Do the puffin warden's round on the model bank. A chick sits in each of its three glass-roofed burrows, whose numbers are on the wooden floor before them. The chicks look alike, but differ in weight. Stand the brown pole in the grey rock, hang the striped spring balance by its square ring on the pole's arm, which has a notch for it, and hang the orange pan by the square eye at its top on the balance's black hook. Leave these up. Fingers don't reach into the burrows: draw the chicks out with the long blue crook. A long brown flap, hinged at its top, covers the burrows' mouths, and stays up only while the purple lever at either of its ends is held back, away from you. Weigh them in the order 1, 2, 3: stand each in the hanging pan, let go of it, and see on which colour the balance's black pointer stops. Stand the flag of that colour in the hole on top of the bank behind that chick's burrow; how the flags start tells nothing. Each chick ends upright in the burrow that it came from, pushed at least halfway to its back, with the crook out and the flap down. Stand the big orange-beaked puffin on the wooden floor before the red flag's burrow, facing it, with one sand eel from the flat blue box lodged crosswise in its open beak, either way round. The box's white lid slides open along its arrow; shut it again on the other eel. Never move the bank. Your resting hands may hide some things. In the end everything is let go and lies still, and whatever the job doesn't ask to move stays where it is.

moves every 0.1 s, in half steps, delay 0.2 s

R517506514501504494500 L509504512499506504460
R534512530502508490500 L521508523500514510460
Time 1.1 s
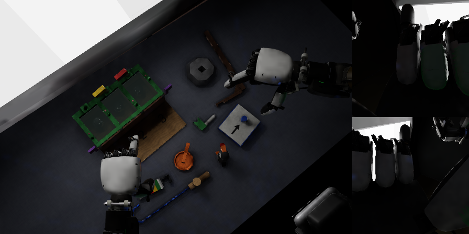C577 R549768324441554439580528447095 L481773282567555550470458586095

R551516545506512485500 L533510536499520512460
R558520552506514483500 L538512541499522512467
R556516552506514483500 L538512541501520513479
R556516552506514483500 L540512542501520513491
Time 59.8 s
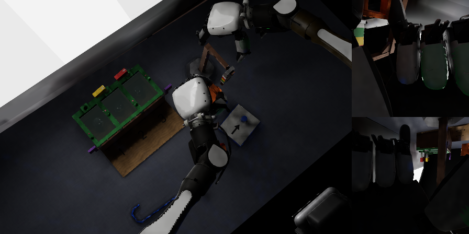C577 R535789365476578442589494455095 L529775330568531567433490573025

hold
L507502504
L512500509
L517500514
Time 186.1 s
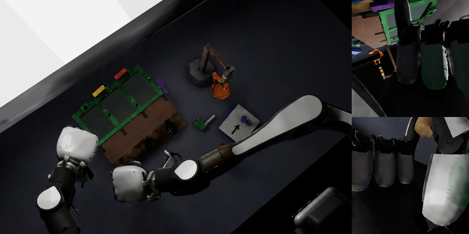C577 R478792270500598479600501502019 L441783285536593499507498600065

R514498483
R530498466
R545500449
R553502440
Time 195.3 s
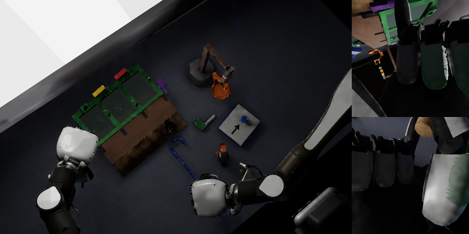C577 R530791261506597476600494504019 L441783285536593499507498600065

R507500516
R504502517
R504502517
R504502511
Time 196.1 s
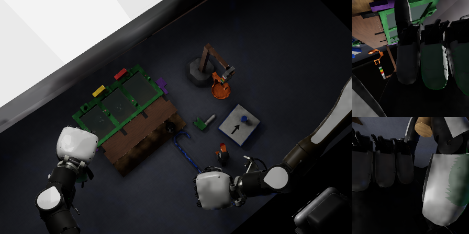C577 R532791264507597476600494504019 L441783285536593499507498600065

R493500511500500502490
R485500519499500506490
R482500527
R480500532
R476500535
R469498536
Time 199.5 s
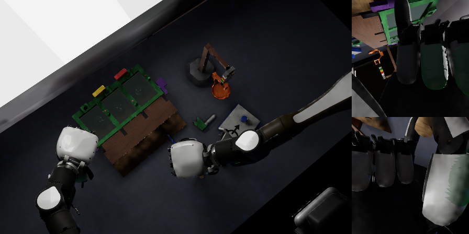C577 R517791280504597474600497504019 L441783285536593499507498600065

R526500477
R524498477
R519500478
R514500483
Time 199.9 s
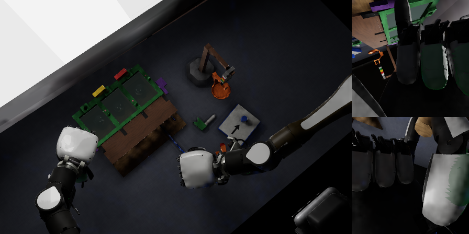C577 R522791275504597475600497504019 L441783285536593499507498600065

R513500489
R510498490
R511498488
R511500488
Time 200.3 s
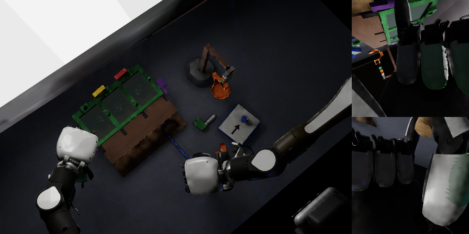C577 R524791273504597475600497504019 L441783285536593499507498600065

R511500488
R508500494
hold
hold
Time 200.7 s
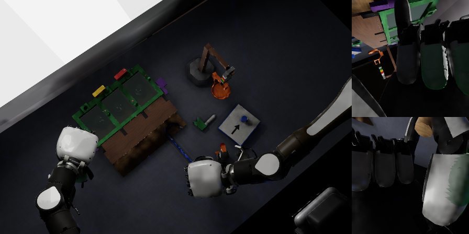C577 R526790271504597475600497505019 L441783285536593499507498600065

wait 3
R511490488 L503490495
R520482476 L511478488497500503500
R528476465 L519472480
R529474463 L522468474
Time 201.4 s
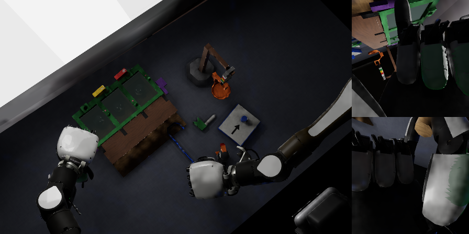C577 R528789270504597476600497503019 L441783284534594498506501600065

R532458487495508503490 L523474470
R535442510494516507490 L524482467
R525452524499514506490 L516490473
R529456533499518506490 L516494473
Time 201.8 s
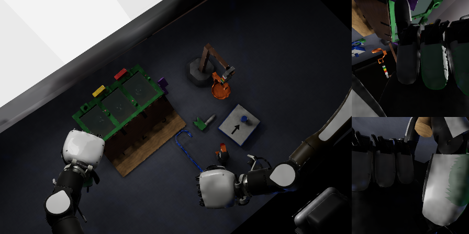C577 R534782265502596472600498500019 L446779280533594497507500600065

R539454536496524507490 L518496473
R544452539496524507490 L523496472
R553474545503528505490 L523496470
R563496547506532501490 L524496468
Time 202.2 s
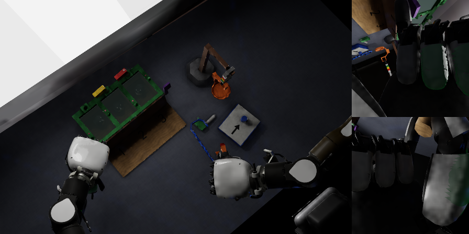C577 R541774270494595469599502487019 L449779277533594497507500600065

R558508536507526497490 L521496472
R557522529507522495490 L512496482
R555532529509522498490 L504496491
R565542531509524496490 L501496494
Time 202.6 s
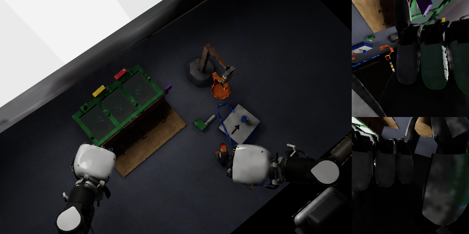C577 R550774277487596474595504469019 L452780273533594497507501600065

R544528522507514497490 L503496497
R544522524505512497490 L505496497
R550520532505516497490 L504494499
R566526544506522493490 L502496498
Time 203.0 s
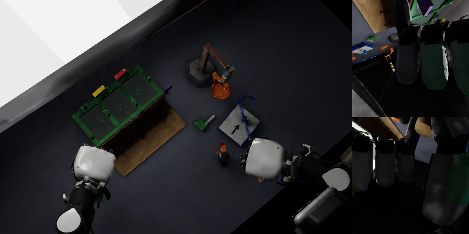C577 R559779281485596478591505458019 L452780272533594497506500600065

R546518533506514493490
R544516533507512495490
R549516536505516497490
R565522546506518493490
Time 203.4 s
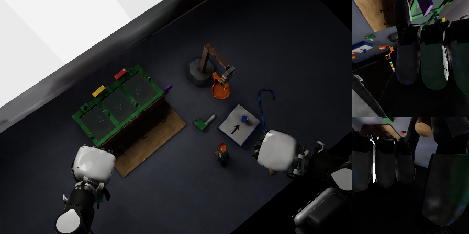C577 R568783287484597482586504448019 L452779272534594497507500600065

R549516538506512493490
R548514540507512495490
R549514538505514497490
R555516539506514493490
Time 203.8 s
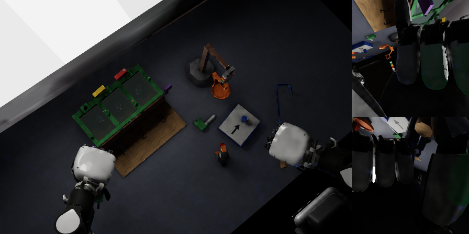C577 R577786292485597484580502440019 L452779272534594497507500600065

R541512534505510495490
R527516525505506497490
R522520519
R519522515502504498490
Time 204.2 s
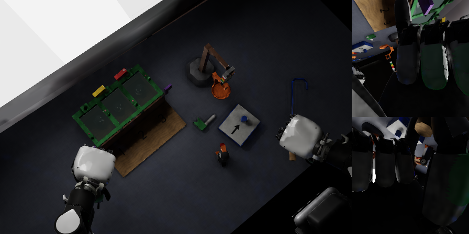C577 R586789297487598487575501434019 L452779272534594497507500600065

R514518509
R507518506
R503518503
R502518502
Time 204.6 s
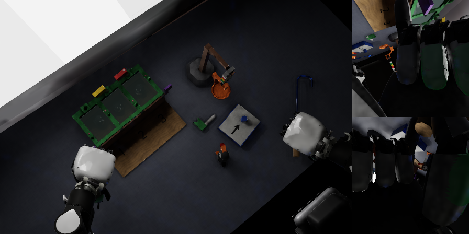C577 R588792299487598488574501433019 L452779272534594497507500600065

R500518500
R500516502
R500510500
R502504502
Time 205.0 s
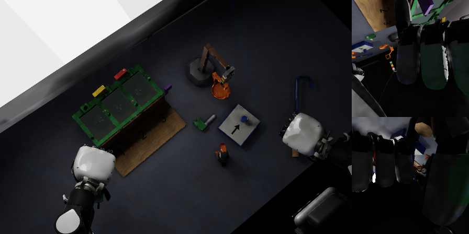C577 R588795299487598487574501433019 L452779272534594497507500600065

hold
R501502504
hold
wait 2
R500506500
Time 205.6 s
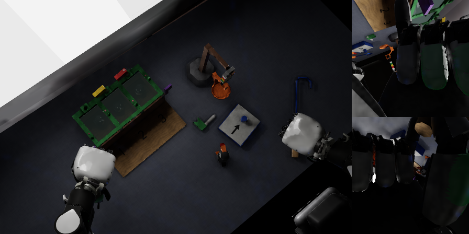C577 R588796299487598488574501433019 L452779272534594497507500600065

R500512500
R500516498
R500516498
R500510498
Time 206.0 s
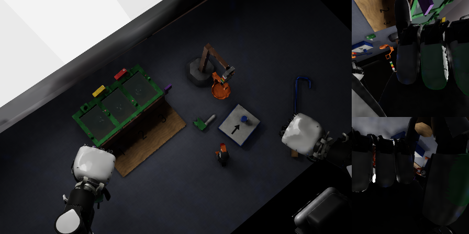C577 R589797300487598488574502433019 L452779272534594497507500600065

R500500500
R500500500500500500490
hold
hold
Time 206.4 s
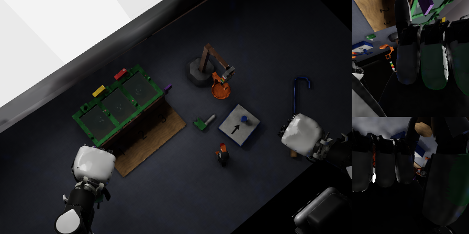C577 R588797300486598489574503433019 L452779272534594497507500600065

R502502498500500500530
R502502498500500500530
R502502498498500500524
R500500500500500500515
R500500502500500500510
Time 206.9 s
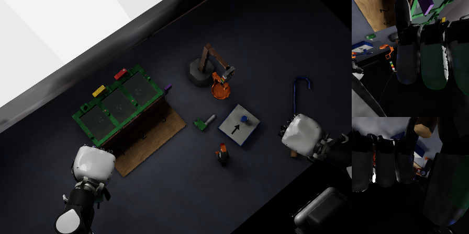C577 R588797299486598489574503433034 L452779272534594497507500600065

R498500502500500500507
R500500502500500500506
R498500500500500500505
hold
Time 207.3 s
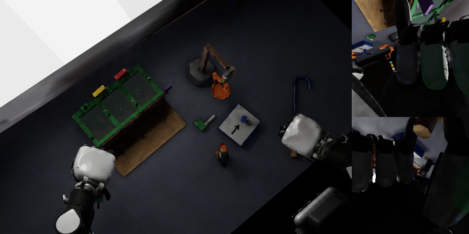C577 R588797299486598488574503433039 L452779272534594497507500600065

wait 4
R491488488 L493478505505498503465
R480478473 L486456509511494505465
R473476465 L471450526516488510476
R475478468 L458452542518484512491
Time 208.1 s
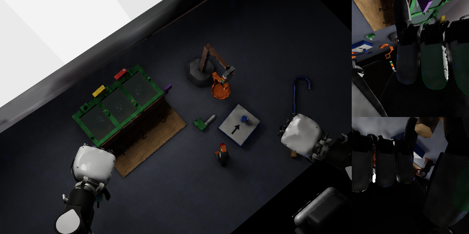C577 R587796299488599490574502433040 L452776273533594501506497600043

R481484475 L459460546516486512500
R489490485 L463480555512486511500
R496496491 L464500566508484512500
R501500496 L467510574507486514500
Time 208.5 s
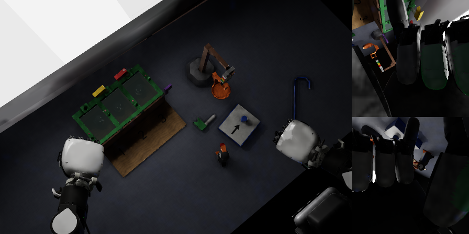C577 R583793294486598489574503433040 L443768280525596513496488599035

L485508558505492507500
R499500496 L494512560503488507500
L490510572503482515500
L491512576502480517500
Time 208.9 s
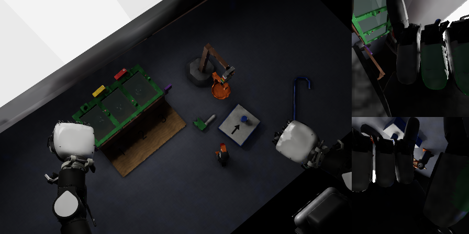C577 R583793294486598489574503433040 L437770290515597517488484598035

L514514581499480514500
L528516586496478516500
L533512573495484511500
L544506576493482511500
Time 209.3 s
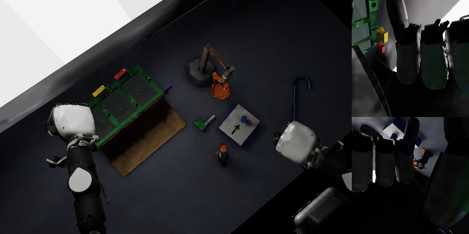C577 R583793294486598489574503433040 L434771302498598518474482595034

L546500578493476515500
L539498564493482511500
L549496564492488508500
L546492558492484506500
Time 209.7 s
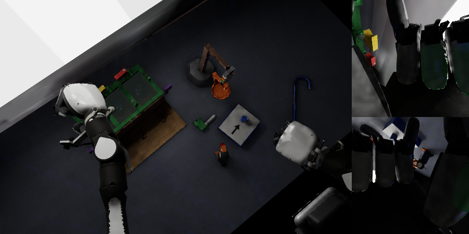C577 R583793294486598489574503433040 L438771313487598512462484591034

L541490553494482507500
L543490547495488505500
L539494538495492505500
L532494530495492503500
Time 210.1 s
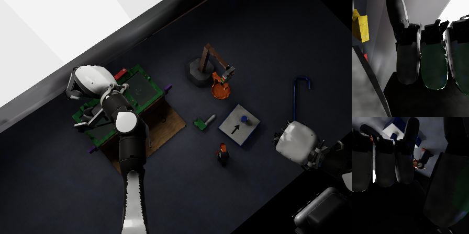C577 R583793294486598489574503433040 L444769321482598505453486587034

L522496521496496501500
L518498519498496502500
L517498516
L517498514498496502500
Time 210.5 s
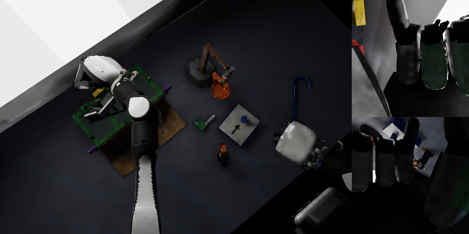C577 R583793294486598489574503433040 L447769325480598502450488586034

L515498514498496502500
L513498513
L515500514498496502500
L510500509
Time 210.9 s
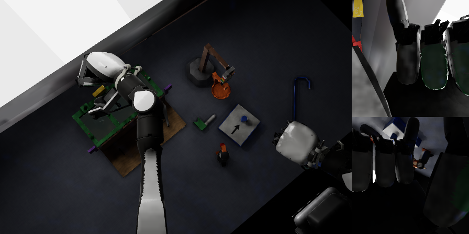C577 R583793294486598489574503433040 L449768326479598500448488585034

L509500506
L507498504
hold
hold
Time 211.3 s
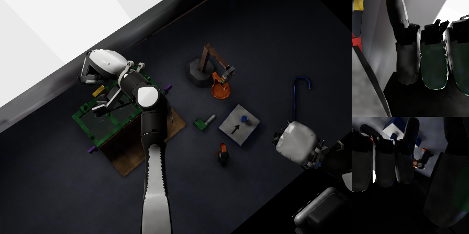C577 R583793294486598489574503433040 L450768327478598499447489584034

hold
hold
hold
L501514504
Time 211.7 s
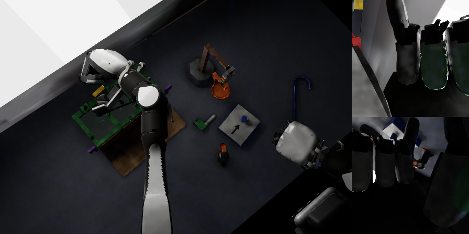C577 R583793294486598489574503433040 L450768327478598499447489584034

L503528507
L503524503
L505526503
L503524505500502498500
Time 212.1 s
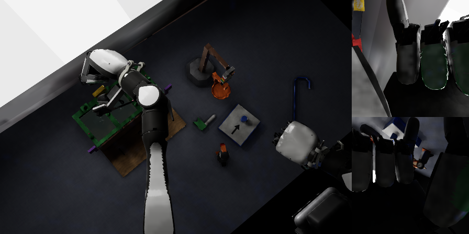C577 R583793294486598489574503433040 L451771328478598499446489584034

L501522504
L502520502
L502518502
L503518503
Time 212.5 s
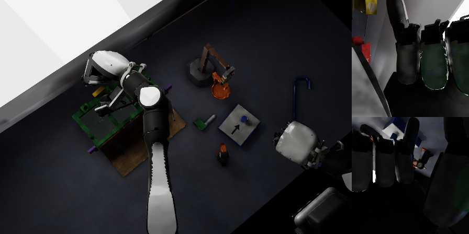C577 R583793294486598489574503433040 L451775329479598499447489584034

L502518502
L502518502
L500512502
L500506500
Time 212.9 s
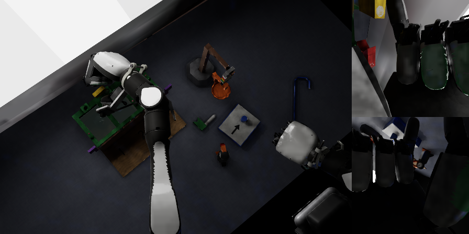C577 R583793294486598489574503433040 L451777329479598499447489584034

hold
hold
L500502500502500498467
L500502500502500498467
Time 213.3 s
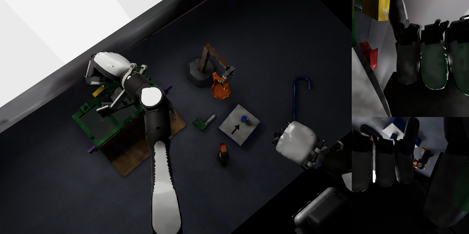C577 R583793294486598489574503433040 L451778329479598499447489584034

L498502500500500500479
L498500500500500500493
L500500500500500500493
L498500500500500500493
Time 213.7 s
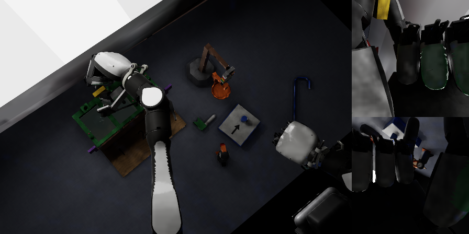C577 R583793294486598489574503433040 L452778330479598500447489584011

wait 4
L500484500
L498466498
L495452497
L493446496
L470460479499506506493
L450472460494514509493
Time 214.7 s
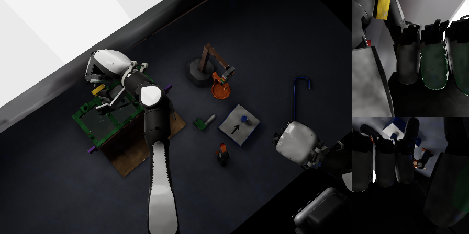C577 R583793294486598489574503433040 L452772330479598500448489585011

L454486461494510507493
L450486458497506505493
L456482461497508505493
L462482467499508504493
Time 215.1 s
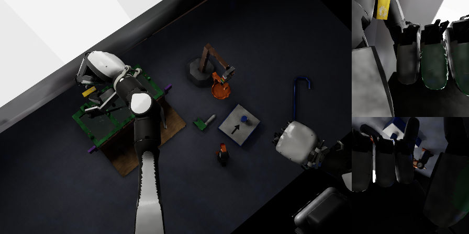C577 R583793294486598489574503433040 L445768324474597498456490589011

L469486472499504504493
L474496478
L482506481500504502493
L491506488
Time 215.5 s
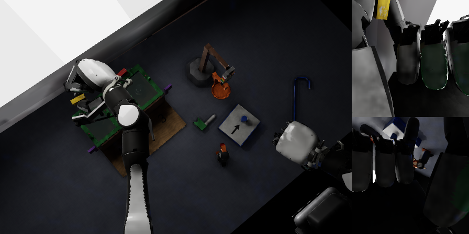C577 R583793294486598489574503433040 L440766320472596499460490591011

L494512490
L495512495
L498514500
L498512500
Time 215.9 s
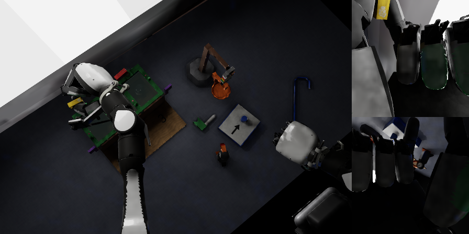C577 R583793294486598489574503433040 L439768319472596499462489592011

L500512500
L504514501
L504510501
L502504500
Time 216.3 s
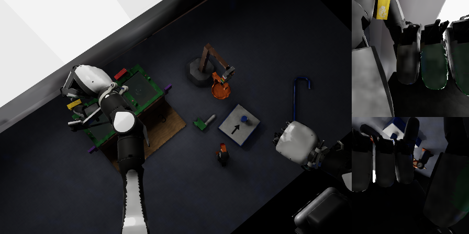C577 R583793294486598489574503433040 L438770318471596499462489592010

hold
hold
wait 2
R485492503500502500533
R468484505502502498533
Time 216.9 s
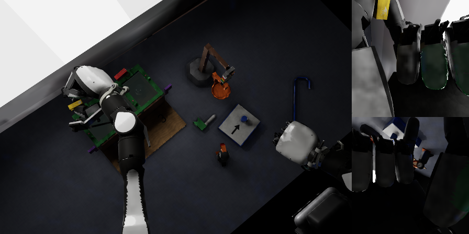C577 R583793294486598489574503433040 L438771318471596499462490592010

R442480513504504501525
R426482518503504503514
R431486515501504504509
R432486519502504502507
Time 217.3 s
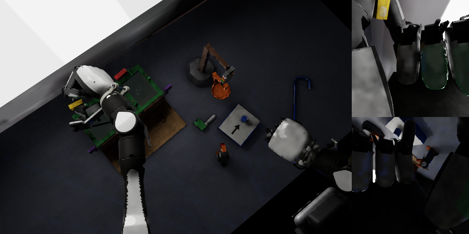C577 R575790296488599492573503432066 L438771318471596499462490592010

R429486523502504498505
R420482525502506500505
R445488514
R446486512502502502500
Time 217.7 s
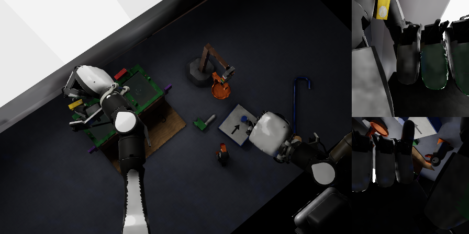C577 R563787301490599495571504430069 L438771318471596499462490592010

R442484520500504498500
R425478524502504500500
R445484516
R448484513500504500500
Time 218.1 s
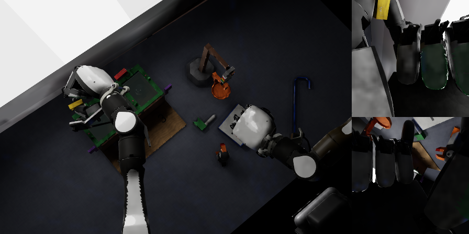C577 R553783305491600497570504428069 L438771318471596499462490592010

R443480518499504496500
R425472524500504498500
R447478517
R450480513498504500500
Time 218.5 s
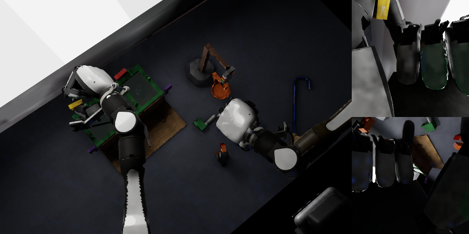C577 R543780308493600498568503427069 L438771318471596499462490592010

R445476516499504496500
R429468523501506496500
R445476514
R455482508
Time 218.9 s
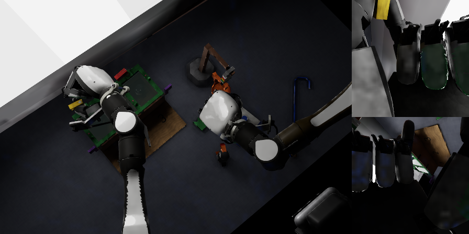C577 R533775312496600499567502426069 L438771318471596499462490592010

R461484510498502498500
R462482514501504496500
R462480512
R470486505
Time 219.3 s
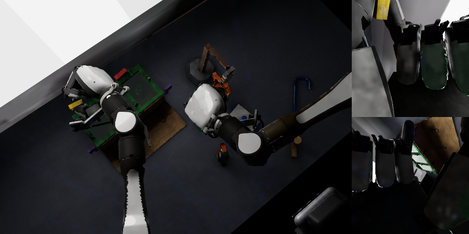C577 R526772314498600499566501424069 L438771318471596499462490592010

R483494504
R487494505500502498500
R487494505
R483492504
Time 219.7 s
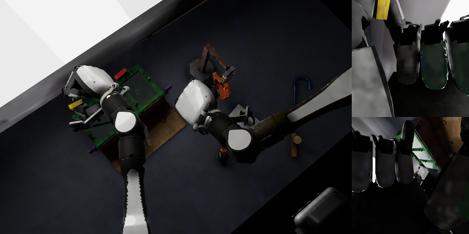C577 R522770315499600500565500424069 L438771318471596499462490592010

R485492505
R484492507
R486494507500502498500
R491496504
